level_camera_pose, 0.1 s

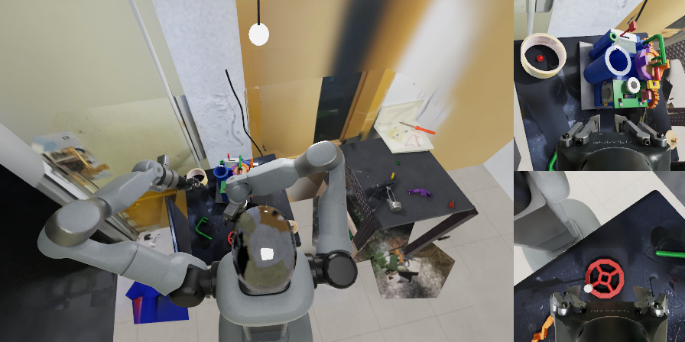R -121 1190 436, -11 97 -23, -91 -1 41, 83. L -264 1052 590, 48 84 27, 87 -49 -3, 24. Camera 1247, -2 84 54, 100 2 0
R470798359489597477409499541083 L434763397548584527587451497024

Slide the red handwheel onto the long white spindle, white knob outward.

R469805357490597476408501540083 L434763397548584527587451497025
